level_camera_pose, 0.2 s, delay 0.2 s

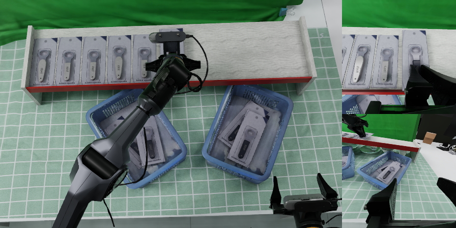R 317 884 151, 2 39 92, 99 -16 4, 100. L 5 880 486, -1 82 57, 100 -1 4, 20. Camera 1024, 0 94 35, 100 0 0
R579721288502539592599484504100 L501720371499582557600499504020

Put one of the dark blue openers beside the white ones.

L500723372498584554600499504015
